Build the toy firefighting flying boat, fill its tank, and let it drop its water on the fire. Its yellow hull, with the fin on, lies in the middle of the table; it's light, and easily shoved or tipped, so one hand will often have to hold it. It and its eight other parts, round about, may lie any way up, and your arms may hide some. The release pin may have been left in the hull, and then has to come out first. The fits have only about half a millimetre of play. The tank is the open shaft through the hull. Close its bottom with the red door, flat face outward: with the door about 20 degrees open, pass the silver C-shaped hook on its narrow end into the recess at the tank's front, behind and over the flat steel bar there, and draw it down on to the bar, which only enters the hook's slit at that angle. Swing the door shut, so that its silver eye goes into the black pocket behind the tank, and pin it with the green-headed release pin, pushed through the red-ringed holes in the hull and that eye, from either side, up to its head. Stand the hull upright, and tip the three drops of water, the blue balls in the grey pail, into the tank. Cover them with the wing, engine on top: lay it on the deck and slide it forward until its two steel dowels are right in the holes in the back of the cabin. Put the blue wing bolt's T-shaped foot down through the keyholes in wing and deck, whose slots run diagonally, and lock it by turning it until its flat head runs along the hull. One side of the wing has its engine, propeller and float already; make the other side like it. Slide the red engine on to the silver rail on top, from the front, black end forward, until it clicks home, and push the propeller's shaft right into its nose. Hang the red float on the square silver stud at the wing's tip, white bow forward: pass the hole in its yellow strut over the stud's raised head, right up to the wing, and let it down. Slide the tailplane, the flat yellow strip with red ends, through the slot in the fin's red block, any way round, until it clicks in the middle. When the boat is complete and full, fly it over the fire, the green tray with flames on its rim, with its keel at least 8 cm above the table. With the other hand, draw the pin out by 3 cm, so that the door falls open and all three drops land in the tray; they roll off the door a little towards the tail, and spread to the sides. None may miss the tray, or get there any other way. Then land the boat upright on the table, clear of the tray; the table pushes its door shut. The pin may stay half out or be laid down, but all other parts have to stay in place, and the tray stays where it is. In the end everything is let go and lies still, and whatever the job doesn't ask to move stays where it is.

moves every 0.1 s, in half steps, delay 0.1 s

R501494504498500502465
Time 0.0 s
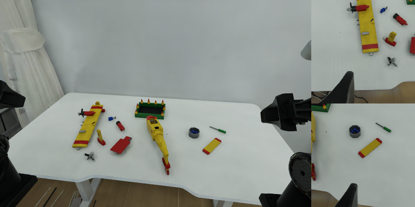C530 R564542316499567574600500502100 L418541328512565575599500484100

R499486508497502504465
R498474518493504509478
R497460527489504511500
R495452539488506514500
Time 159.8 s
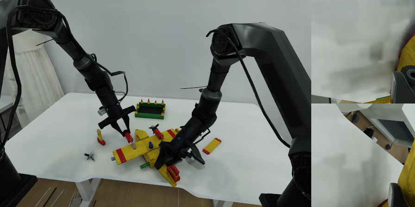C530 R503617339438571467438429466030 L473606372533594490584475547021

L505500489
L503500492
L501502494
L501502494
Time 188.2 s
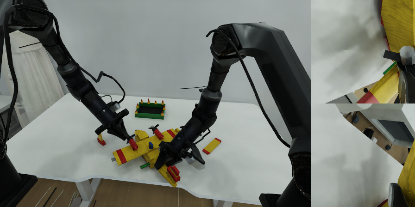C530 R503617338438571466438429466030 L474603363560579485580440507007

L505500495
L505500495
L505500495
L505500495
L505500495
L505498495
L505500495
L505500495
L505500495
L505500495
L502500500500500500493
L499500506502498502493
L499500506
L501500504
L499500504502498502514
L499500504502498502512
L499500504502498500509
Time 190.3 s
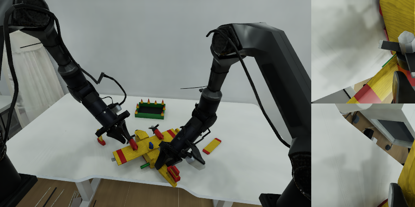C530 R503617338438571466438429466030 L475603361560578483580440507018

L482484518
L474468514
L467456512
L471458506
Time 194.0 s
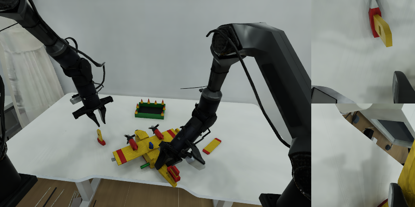C530 R503617338438571466438429466030 L447597377512599503576489564019

L485508510498486514500
L487508508498486512500
L487508508498486512500
L491508505499490510500
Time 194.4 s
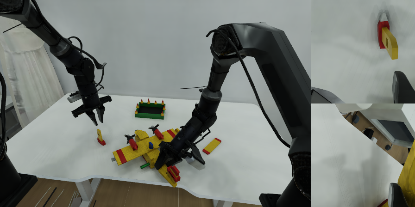C530 R503617338438571466438429466030 L444597379505600502571495570019

L495508505499492508500
L495508505499494506500
L498508502499496504500
L500508500
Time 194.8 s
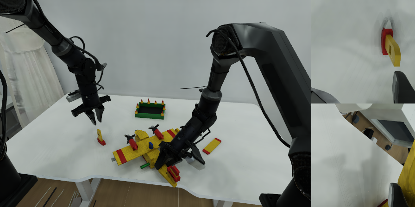C530 R503617338438571466438429466030 L443598380501600502568498573019

L502508500
L504508499
L504508499
L504508499
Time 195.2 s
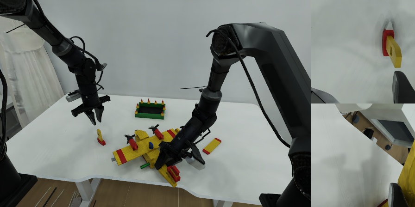C530 R503617338438571466438429466030 L442598380501600502568498574019

L504506501
L502504502
hold
hold
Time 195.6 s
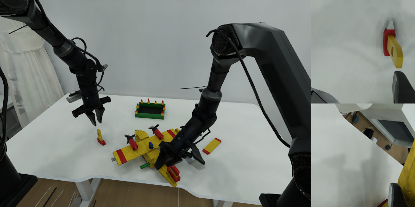C530 R503617338438571466438429466030 L443599379500600501568499573019

hold
L500518502
L498532502
L498540502
L498530500500498500500
L496526497
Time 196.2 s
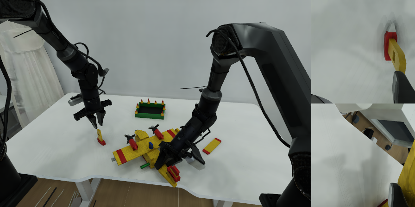C530 R503617338438571466438429466030 L443604380500600501568499573019

L495524495
L496524497
L495522495
L495520495
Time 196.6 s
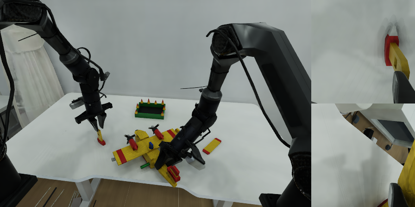C530 R503617338438571466438429466030 L443607380500600501568499574019

L495520495
L493522495
L493516495
L493510493
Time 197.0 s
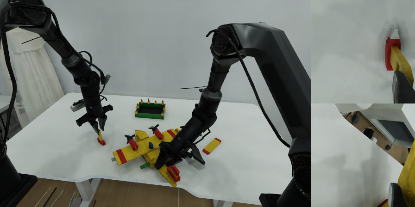C530 R503617338438571466438429466030 L443610380500600501568499574019

L493504493
L493504493
L493504495
L493504495
L495502495
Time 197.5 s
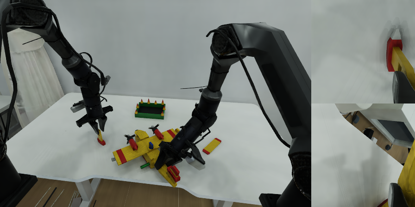C530 R503617338438571466438429466030 L443610380500600501568499574019

L497502496
hold
hold
hold
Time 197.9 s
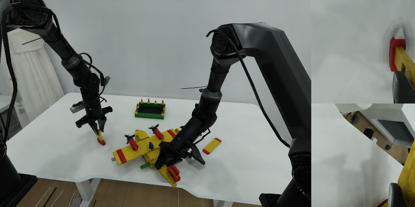C530 R503617338438571466438429466030 L443610379500600501568499574019

L500500500500500500481
L500500500500500500481
L500500500500500500494
L500500500500500500494
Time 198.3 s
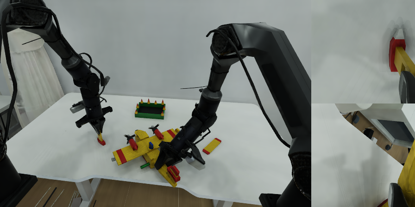C530 R503617338438571466438429466030 L443610379500600501568499574007

L500500500500500500494
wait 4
L500490500
L502482500
L505472491500502500494
L508462483500504500494
L514468456498510500494
L522478435498516502494
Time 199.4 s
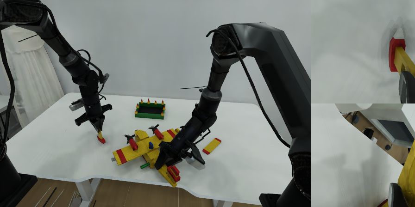C530 R503617338438571466438429466030 L443606378501600502569498573007

L528490418498520502494
L530498417500522500494
L524498440502516498494
L527498444504516497494
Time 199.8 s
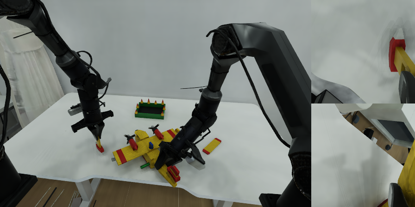C530 R503617338438571466438429466030 L447606363499600499576501565007

L530500438504518497494
L527500444502516498494
L526500440502516498494
L527498442502514498494
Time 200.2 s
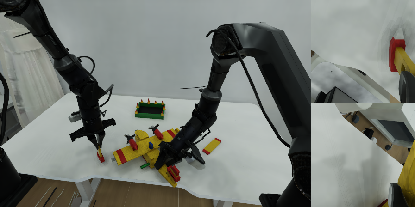C530 R503617338438571466438429466030 L450606354499600499582501558007

L525498446502514498494
L524498454502512498494
L523498463502510498494
L522498469502510498494
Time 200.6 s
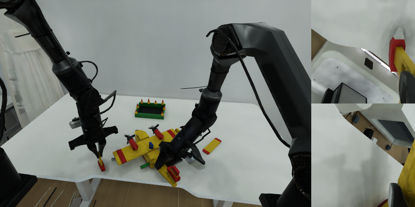C530 R503617338438571466438429466030 L454607345499600499586501552007

L521498473502508498494
L520498483502506498494
L521496491
L522496497
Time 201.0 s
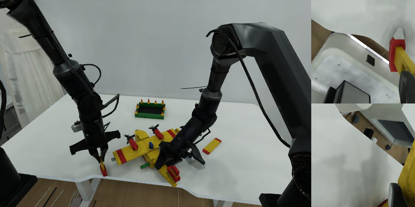C530 R503617338438571466438429466030 L456607341500600500587500549007

L522498499
L523498505
L523498507
L517498506
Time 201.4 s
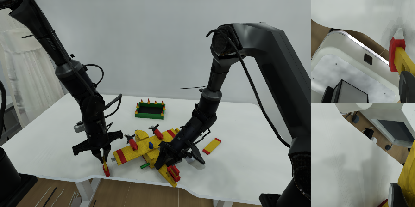C530 R503617338438571466438429466030 L459607342501600501587499549007

L510498503
L506498501
L506498501
L506498501
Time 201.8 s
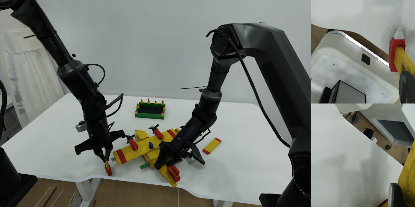C530 R503617338438571466438429466030 L460607342501600501587498548007

hold
hold
hold
hold
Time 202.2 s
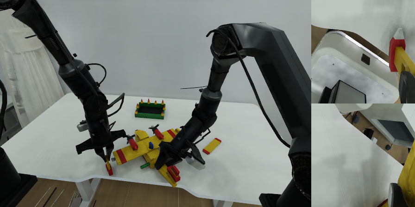C530 R503617338438571466438429466030 L460607342501600501588499548007

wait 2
L506500499
L512500500
L510500501
L506500501
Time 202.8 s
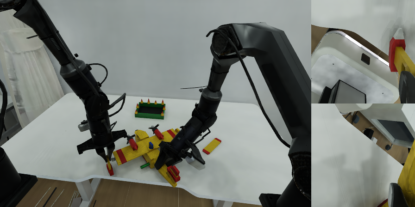C530 R503617338438571466438429466030 L462607342501600501588499548007

hold
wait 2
L502502502
L503502504498500500494
L506500503
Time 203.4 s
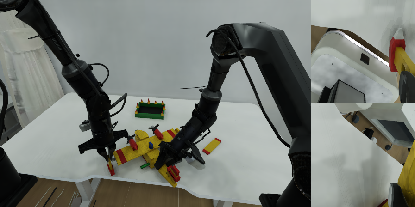C530 R503617338438571466438429466030 L462607343501600501588499548007

L506500503
L506500503
L508500503
L508500503
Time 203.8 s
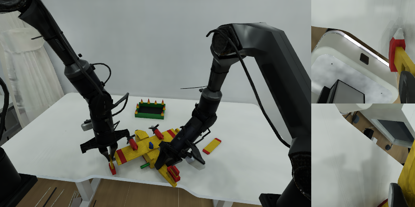C530 R503617338438571466438429467030 L463607343500600500588499548007

L508500503
L504500501
L504498501
L504498501
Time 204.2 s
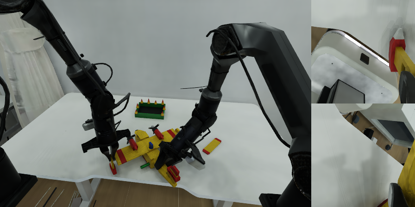C530 R503617338438571466438429467030 L463607344500600500588500548007

L504498501
L504498501
L504500501
hold
hold
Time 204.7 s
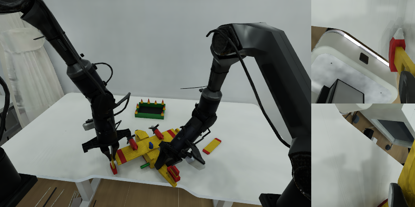C530 R503617338438571466438429467030 L464607344500600500588500548007

hold
L504500503
L509500507
L511500509
L511500507
L504500501
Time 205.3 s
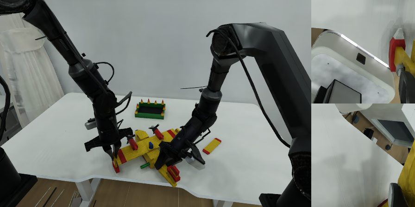C530 R503617338438571466438429467030 L466607345501600500588499548007

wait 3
L500502500
L498506500
L496508501
L496508501
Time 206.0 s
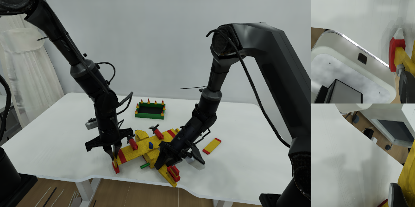C530 R503617338438571466438429467030 L465607345500600500588500548007

L496506501
L496504499
L496504499
L494504499
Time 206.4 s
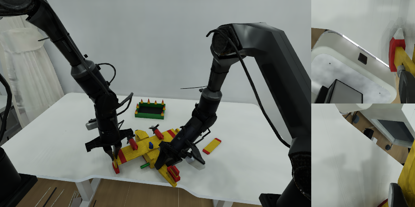C530 R503617338438571466438429467030 L466608345500600500588500548007

L494504501
L496502499
L496502499
L496502499
L496502499
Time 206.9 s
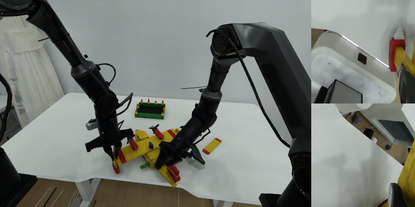C530 R503617338438571466438429467030 L466608345501600500588500548007

L496502499
hold
hold
L498500498500502500514
L498500498500502500512
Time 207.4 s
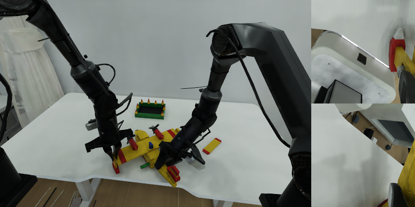C530 R503617338438571466438429467030 L465608345501600500588500548009

L498500498500502500508
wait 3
L504488503
L506476503
L504456503
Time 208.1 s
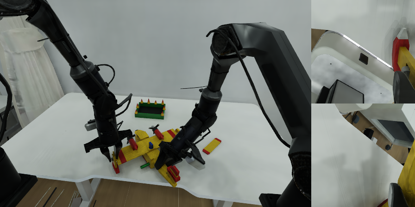C530 R503617338438571466438429467030 L465608345501600500588500547018

L504440503
L504444501
L504454499
L506472499
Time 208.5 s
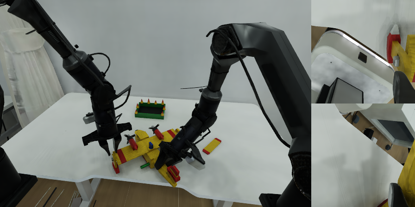C530 R503617338438571466438429467030 L465600345501600500588499547018

L506482499
L508488501
L508490501
L508490501
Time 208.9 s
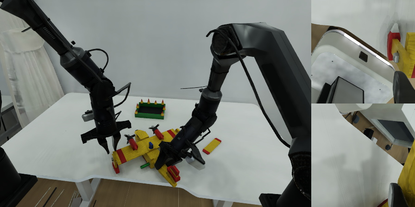C530 R503617338438571466438429467030 L464599345500600500588500547018

L508490501
L508492499
L504496499
hold
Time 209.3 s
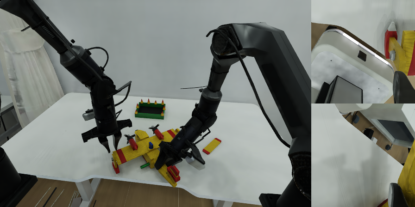C530 R503617338438571466438429467030 L465598345501600500588499547018

hold
hold
R500492498 L500490500
R501482496498500502490 L500482502
R506470497498498502490 L502464502
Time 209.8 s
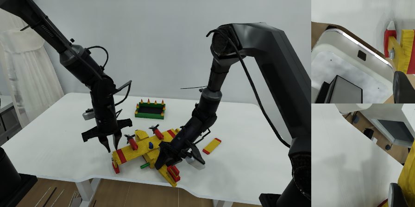C530 R503617338438571466438429467030 L465597345501600500588499547018

R512458498498494502490 L502450500
R524452497499486504490 L500444498
R536452497499476506490 L497446496
R548456498497468508490 L496478499
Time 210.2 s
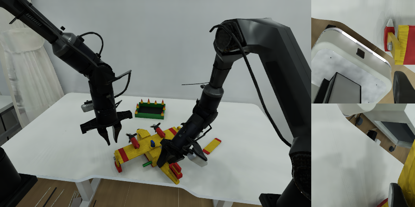C530 R507615339441573464436431465030 L466588346501600501588498547018

R554460499497462510490 L494506499
R561462500497460510490 L496538501
R564464500497458508490 L496560501
R562468496495460507490 L494566499
